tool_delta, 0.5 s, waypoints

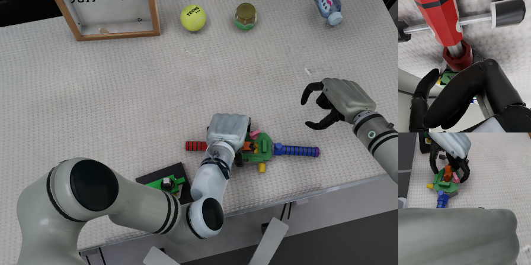R 242 686 281, -70 71 -7, -10 0 100, 41, tips -18 93 115, -33 127 135, -29 87 77, -41 86 60, -60 81 54. L 110 750 220, 61 77 -20, 22 8 97, 73, tips 22 81 127, 42 141 142, 36 84 80, 49 85 63, 64 81 53. Camera 770, 0 95 32, 100 0 0

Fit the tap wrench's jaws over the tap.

R500500500500500500507t500500500i500500500 L473497469500500500455t500499500i500501500l500500500
